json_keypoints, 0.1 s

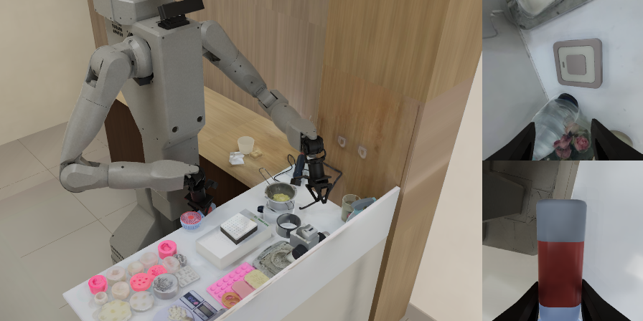R 251 -36 28, -4 16 -99, 97 24 -1, 34. L 638 239 181, 44 -17 -88, -82 32 -47, 47. Camera 1532 -945 1356, -62 54 -56, 66 75 0
{"right": {"points": [256.7, -54.6, 146.3, 225.2, -42.2, 28.1, 277.6, -29.5, 27.8]}, "left": {"points": [585.3, 259.9, 287.0, 610.4, 250.3, 165.3, 665.6, 228.6, 197.0]}}

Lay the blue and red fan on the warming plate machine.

{"right": {"points": [254.3, -52.1, 188.7, 240.3, -35.4, 70.3, 259.7, -30.5, 70.4]}, "left": {"points": [585.2, 259.9, 287.0, 609.9, 250.5, 165.0, 666.1, 228.4, 197.3]}}
